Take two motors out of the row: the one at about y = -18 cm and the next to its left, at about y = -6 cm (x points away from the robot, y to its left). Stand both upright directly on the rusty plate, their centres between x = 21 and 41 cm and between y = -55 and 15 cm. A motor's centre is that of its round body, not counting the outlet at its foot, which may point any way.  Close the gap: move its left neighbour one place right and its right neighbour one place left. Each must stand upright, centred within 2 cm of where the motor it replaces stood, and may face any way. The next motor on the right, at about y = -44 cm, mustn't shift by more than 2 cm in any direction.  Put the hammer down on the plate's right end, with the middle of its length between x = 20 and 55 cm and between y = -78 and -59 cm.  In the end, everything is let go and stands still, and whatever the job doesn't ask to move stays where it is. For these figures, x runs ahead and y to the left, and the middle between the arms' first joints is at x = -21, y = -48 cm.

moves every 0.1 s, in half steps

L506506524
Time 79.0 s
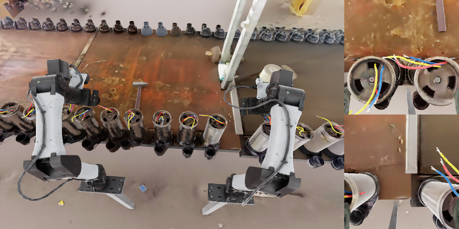C556 R587654359504588547600499494098 L408653371501587549600502494098

L515510549
L528522586502496500490
L537526613506494499490
L544528628510490501487
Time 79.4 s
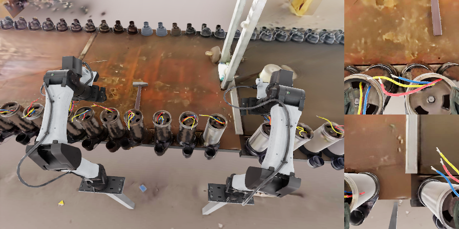C556 R587654359504588547600499494098 L414660381503590544600501492087

L545526636514488501492
L547530636516486500491
L549534636518486500495
L548546630518486500494
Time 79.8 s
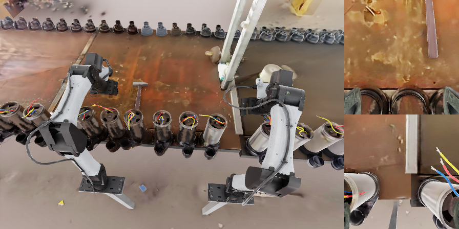C556 R587654359504588547600499494098 L423670400502590544600501494077

L548552628518488498500
L546562622518488498494
L543570620518490498500
L543578614518490500494
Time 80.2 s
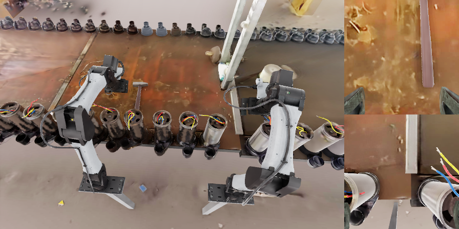C556 R587654359504588547600499494098 L431684415501589546600501497070

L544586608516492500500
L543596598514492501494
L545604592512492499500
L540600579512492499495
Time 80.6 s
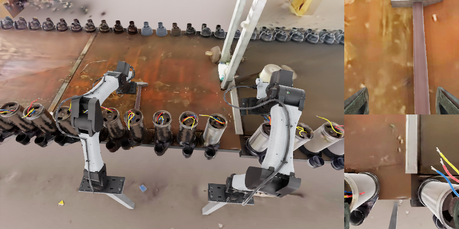C556 R587654359504588547600499494098 L438702428500588548600501498063

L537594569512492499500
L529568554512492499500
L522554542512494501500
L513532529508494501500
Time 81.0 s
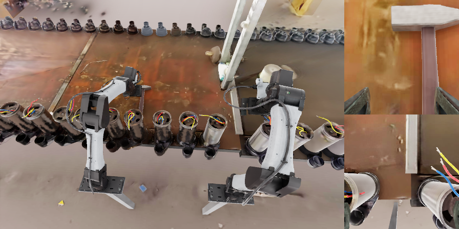C556 R587654359504588547600499494098 L443712434501586551600500499061

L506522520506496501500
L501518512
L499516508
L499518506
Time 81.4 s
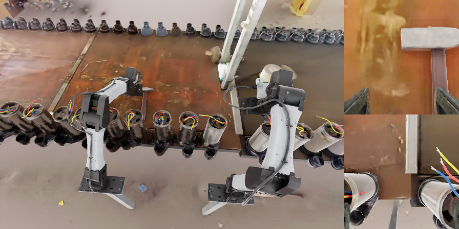C556 R587654359504588547600499494098 L443712435501585553600499500061

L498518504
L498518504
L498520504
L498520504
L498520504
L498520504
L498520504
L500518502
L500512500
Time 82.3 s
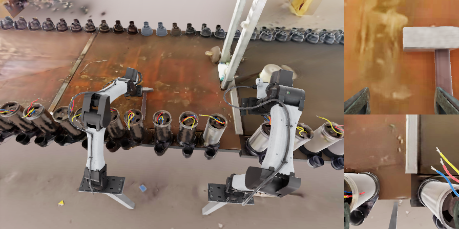C556 R587654359504588547600499494098 L443715436499585552600500501061

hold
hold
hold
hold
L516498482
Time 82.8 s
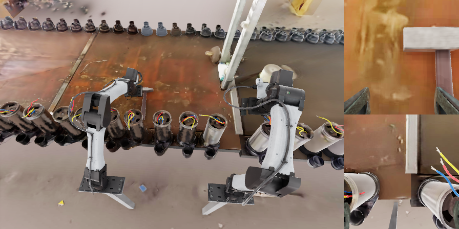C556 R587654359504588547600499494098 L443715436499585553600500501061

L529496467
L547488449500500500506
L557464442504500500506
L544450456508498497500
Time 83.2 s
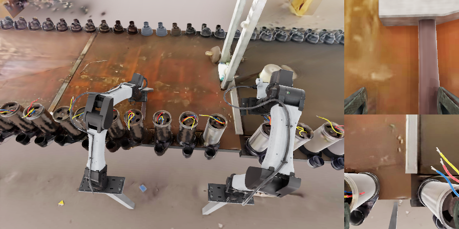C556 R587654359504588547600499494098 L451719428498587550600502500066

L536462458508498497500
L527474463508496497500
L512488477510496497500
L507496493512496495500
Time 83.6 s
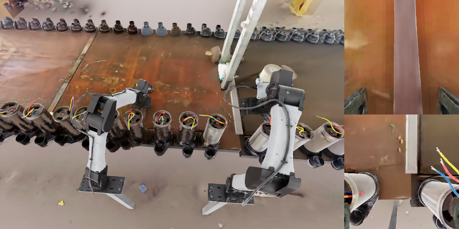C556 R587654359504588547600499494098 L455725420497588547600503500066

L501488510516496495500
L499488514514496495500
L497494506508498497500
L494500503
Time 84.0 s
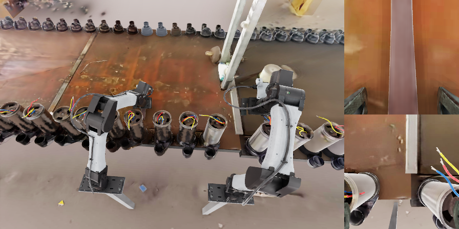C556 R587654359504588547600499494098 L456725422499585552600501501066

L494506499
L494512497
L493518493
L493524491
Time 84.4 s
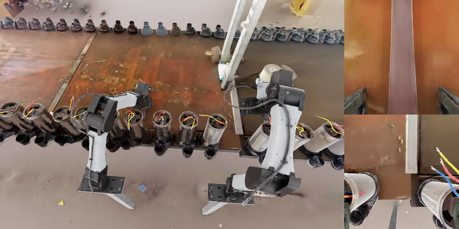C556 R587654359504588547600499494098 L456725423499583555600500502066

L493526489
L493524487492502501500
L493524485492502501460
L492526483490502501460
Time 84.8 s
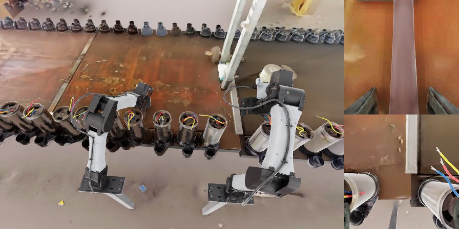C556 R587654359504588547600499494098 L456725424498582557600501502037

L494524482490502501460
L496524482488502499473
L496526480488502499481
L496524480488502499481
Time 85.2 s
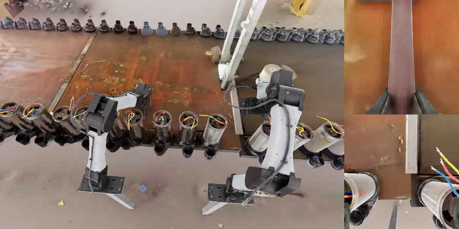C556 R587654359504588547600499494098 L456725424498582557600501502020

L496526480488502499481
L499490492492502499490
L502458502496502498490
L505432510502502496490
L505410516508502495490
L506402522512502495490
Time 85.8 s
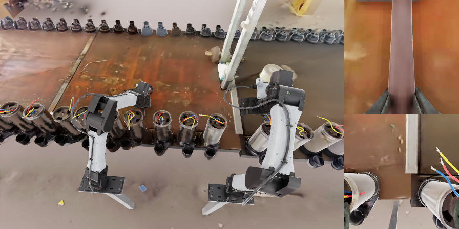C556 R587654359504588547600499494098 L456724423498584555600501502020

L506394526515500493490
L506396526517500492490
L509400527519500492490
L509400529521502492490
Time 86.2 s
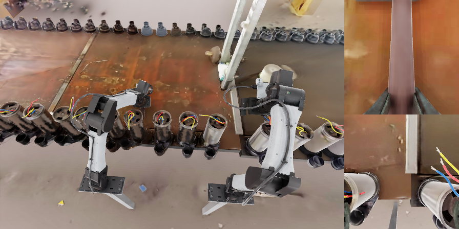C556 R587654359504588547600499494098 L456724423497585553600502502020

L509400529521500492490
L509400529521500492490
L509400529521502492490
L509400529521500492490
L509400529521500492490
L509400529521502492490
L509400529521500492490
L509400529521500492490
L509400529521500492490
L509400529521500492490
L509400529521500492490
L509404529521502492490
L509408533523500490490
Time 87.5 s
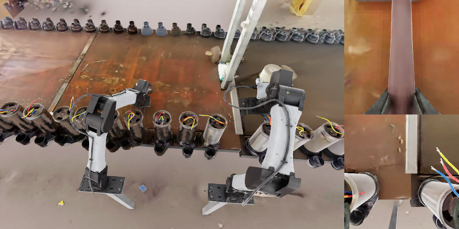C556 R587654359504588547600499494098 L455722422497586551600503502020

L510414537525500490490
L509426535523500492490
L507434533521500492490
L507438531521500492490
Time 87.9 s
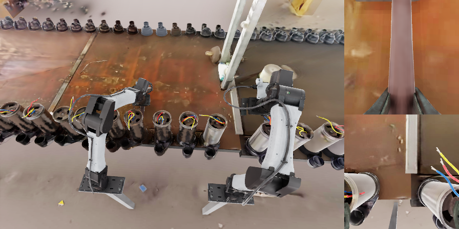C556 R587654359504588547600499494098 L456720422498585552600502502020

L507436533521500492490
L507436535523500492490
L507436535523500492490
L507436535523500492490
L507436535523500492490
L531424533521508492490
L557416531520516494490
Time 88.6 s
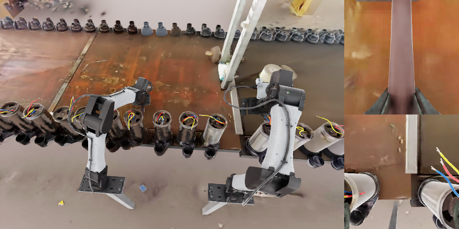C556 R587654359504588547600499494098 L457717423499584554600500501020

L583420526516524495490
L601434511508532497490
L604458496502536500490
L599486489496540502490
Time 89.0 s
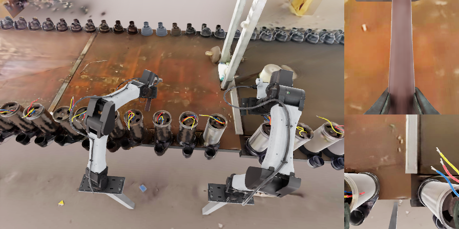C556 R587654359504588547600499494098 L471703426509580559599498487020

L593512487493540507490
L581530488491536507490
L585548490491536507490
L593564487489540509490
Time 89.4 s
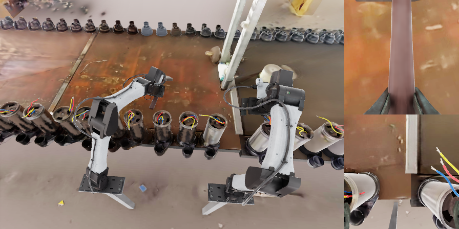C556 R587654359504588547600499494098 L482698424518580558596498473020

L587570488489538509490
L593566483491540507490
L597560481492542505490
L589554484494538503490
